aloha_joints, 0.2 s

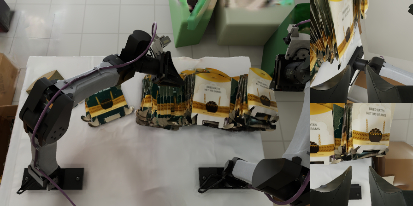R joints -25 80 86 -70 -9 -21, 265 -420 244, 45 -5 -89, -5 -100 3, 27. L joints -39 119 86 0 47 -57, 307 -130 171, -3 -93 -37, -14 -36 92, 24. Camera -32 -33 898, 34 -2 -94, 0 -100 2
[-0.688, 2.080, 1.499, 0.006, 0.825, -0.993, 0.27, -0.443, 1.394, 1.502, -1.230, -0.150, -0.367, 0.31]

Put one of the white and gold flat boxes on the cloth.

[-0.703, 2.145, 1.563, 0.018, 0.788, -1.023, 0.27, -0.481, 1.425, 1.522, -1.239, -0.208, -0.430, 0.30]
